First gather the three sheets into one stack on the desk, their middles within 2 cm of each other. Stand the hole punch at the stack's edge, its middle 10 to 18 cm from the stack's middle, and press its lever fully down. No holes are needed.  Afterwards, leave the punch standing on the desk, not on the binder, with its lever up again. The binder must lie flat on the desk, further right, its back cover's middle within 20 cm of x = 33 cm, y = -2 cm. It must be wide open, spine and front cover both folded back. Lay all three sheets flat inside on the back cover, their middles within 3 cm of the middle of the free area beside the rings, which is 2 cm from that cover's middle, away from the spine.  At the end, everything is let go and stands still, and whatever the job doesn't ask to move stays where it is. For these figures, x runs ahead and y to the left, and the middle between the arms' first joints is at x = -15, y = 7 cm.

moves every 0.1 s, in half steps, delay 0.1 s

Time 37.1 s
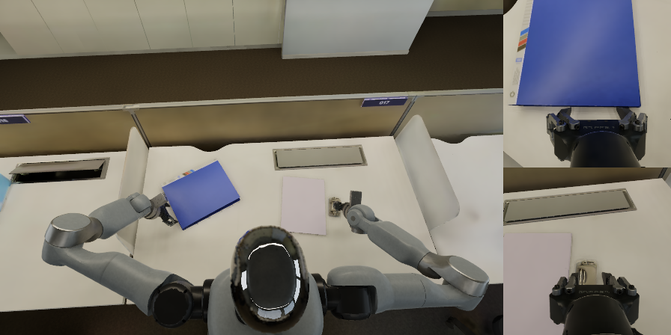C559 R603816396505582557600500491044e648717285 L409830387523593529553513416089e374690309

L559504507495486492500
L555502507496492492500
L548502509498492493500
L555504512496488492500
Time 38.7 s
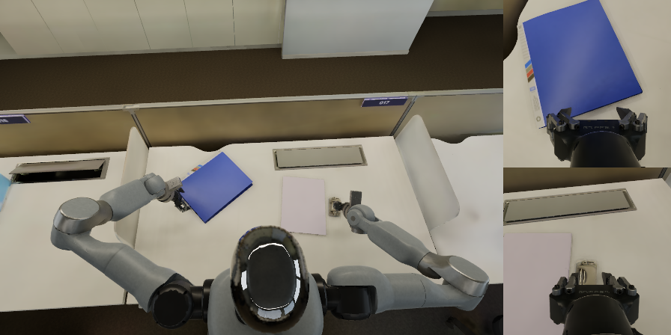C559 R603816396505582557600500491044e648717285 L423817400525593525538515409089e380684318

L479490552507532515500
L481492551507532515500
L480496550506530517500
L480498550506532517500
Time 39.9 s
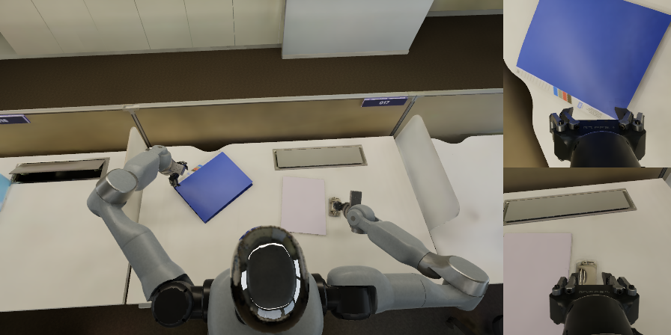C559 R603816396505582557600500491044e648717285 L416816430513596526460529413082e400684340

L484504532505516510500
L486504527504514508494
L487506529505520510494
L489506530505520510495
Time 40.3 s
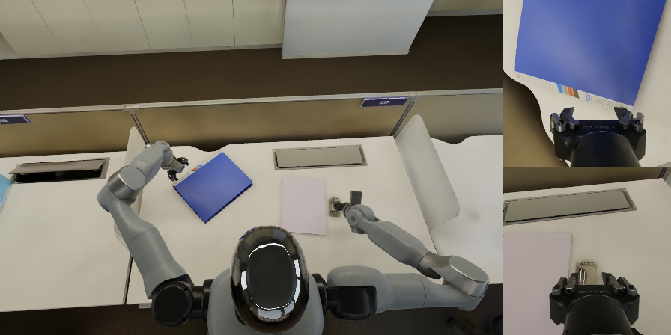C559 R603816396505582557600500491044e648717285 L414817437510596528445528422079e405687344

L493502519502510505500
L492502516502508505500
L492504516502510505500
L494504517502510505500
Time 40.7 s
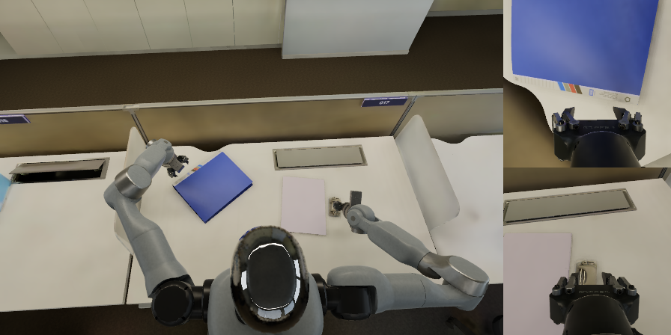C559 R603816396505582557600500491044e648717285 L413818441508595529436527428076e408689347

L493502514502508505500
L495500513503508503500
L495502513501508503500
L493504512501508504500
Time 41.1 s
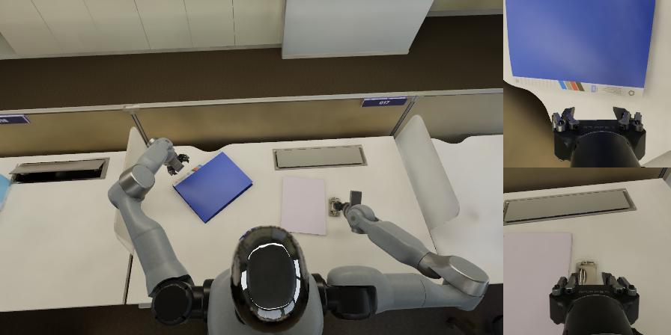C559 R603816396505582557600500491044e648717285 L412818443507595530431526432076e409691348

L496502511503506503500
L496500505
L496500499
hold
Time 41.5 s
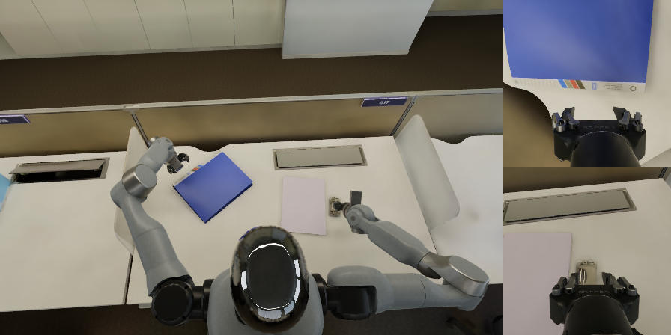C559 R603816396505582557600500491044e648717285 L412819445507595530429526435076e411692349

hold
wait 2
L503530503500504500500
L508560507500506500500
L508550501
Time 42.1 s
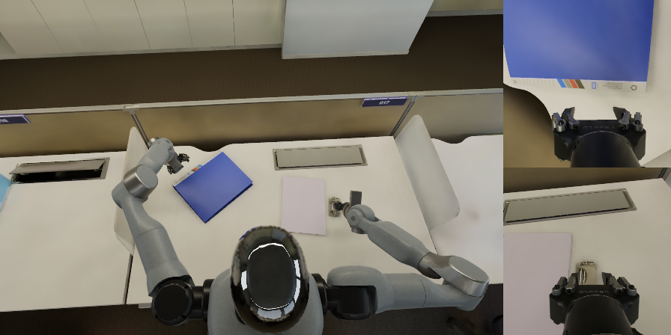C559 R603816396505582557600500491044e648717285 L412824445507595530427526437076e411694349

L512524491
L520516486
L534518455497492497500
L539510435495484496500
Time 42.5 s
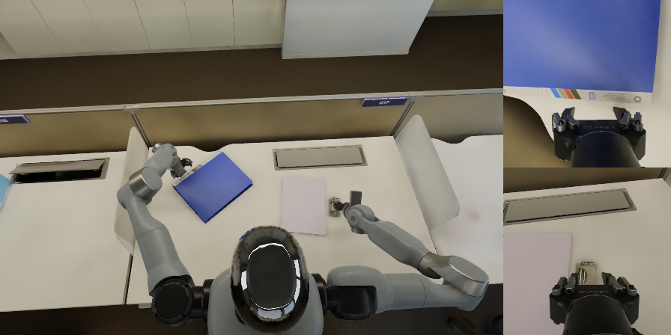C559 R603816396505582557600500491044e648717285 L415829442507595531429526435076e412696349

L529502455495488496500
R491500501500496500500 L539504451493488495500
R483500500 L537502441495480496500
R481502499500496500500 L542502439496484494500
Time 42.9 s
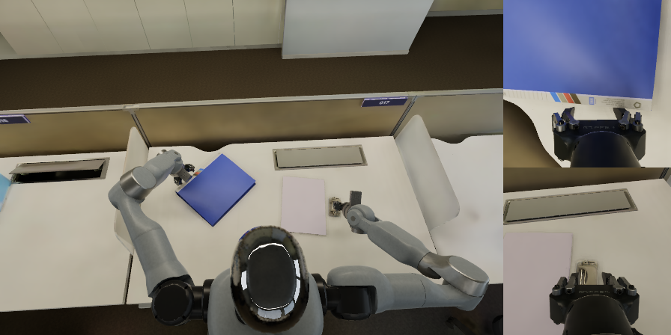C559 R602816396504582558600500492044e648718285 L420828433504595530439526425076e408691347

R475502499501494498500 L547506436494484493500
R469504497499492497500 L549504437496478494500e491478490
R469504497498494499500 L548502445496482494500
R470502500500494500500 L550504444496484494500
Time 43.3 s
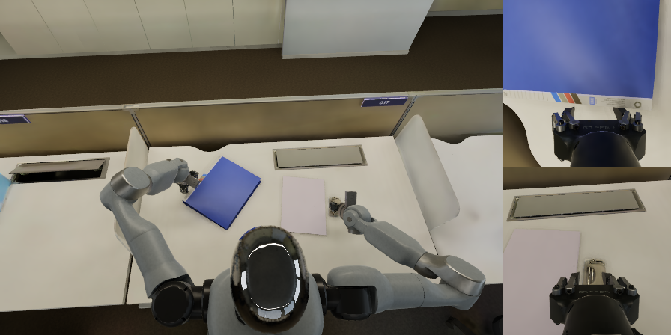C559 R597817395503582557600499496044e647720286 L428829422504596528450526417076e405686344

R467502498500492500500 L550502444496478494500
R467502497500492500500 L553502447496482492500
R467502498500492500500 L557500450496484492500
R465504498500492500500 L557500450496478494500
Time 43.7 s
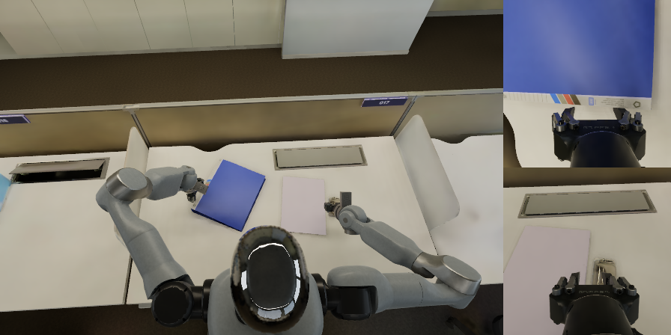C559 R591817395500582558600499501044e647723287 L435829413503596527463526411076e404685343

R468504499500492500500 L556500457498482495500
R465504498500492500500 L559500460498484493500
R456502499500490500500 L563502455498480493500
R469502497500492500500 L546504468498488495500
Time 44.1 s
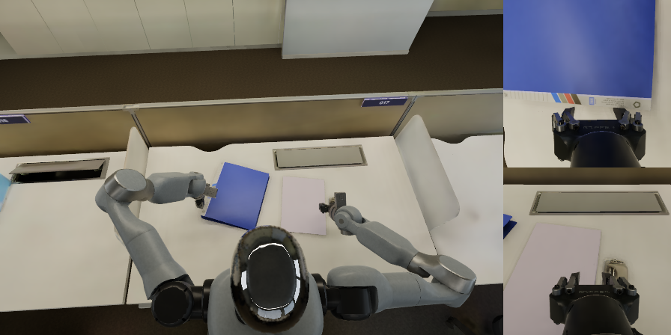C559 R584818395496582557600500507044e646726288 L444828406502596527478526406076e403686343

R470502500500494500500 L548504467498488495500
R460504498500492500500 L555500465498480495500
R452504497500490500500e492512521 L538474471498488493500
R456504497500490500500e494508521 L497446490e495446485
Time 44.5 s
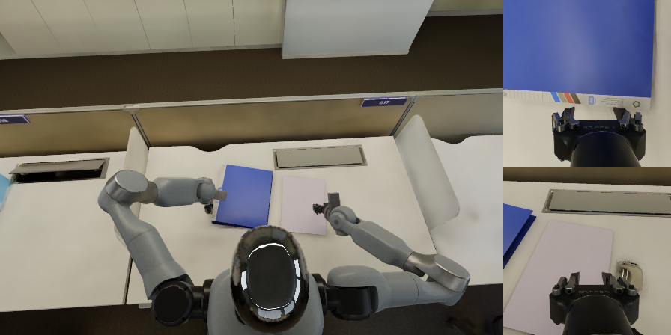C559 R576819394493582557599500513044e644730290 L454827398503597525490526404076e403686342

R468500499500492500500 L480450503e502440488
R465502498500492500500 L505462481510508497495
R458502499501490498500 L523466455518512492494
R452504497500488500500 L537478433521514489492
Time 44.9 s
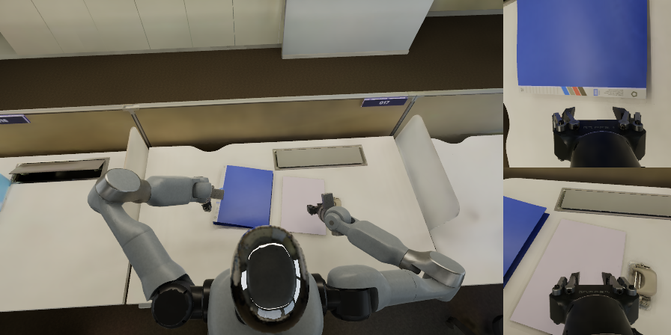C559 R570819394490582556598499518044e643732293 L452818398505595532489532406074e400679339

R452504497500488500500 L546490425524516487494e467498469
R468502499500494500500e494500521 L535500440512512490500e490492488
R468502499500494500500e496498524 L532498441512514490495
R466502500501490498500 L536490449526514488500
